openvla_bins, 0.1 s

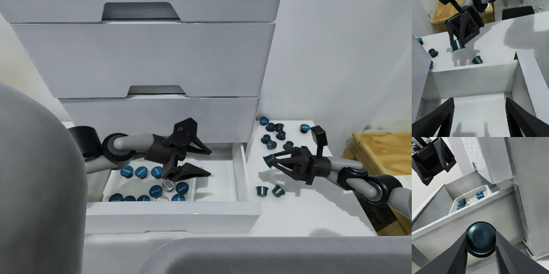R 190 64 560, -99 -13 8, 13 -43 89, 27. L 0 59 470, 88 29 37, -4 83 -56, 54. Base. Camera 589, 0 -70 -72

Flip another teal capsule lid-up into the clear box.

128 126 120 125 120 140 70 139 127 126 130 140 119 155 128 128 128
